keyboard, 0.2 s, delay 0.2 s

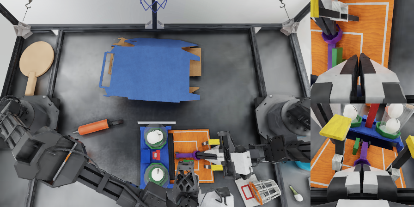R 153 667 10, -90 44 -2, -13 -23 96, 0. L 116 643 -51, 32 87 38, 8 37 -92, 0. Camera 688, -1 96 29, 100 1 0

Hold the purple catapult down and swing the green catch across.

R> r1 s1 L> d1 r1 w1
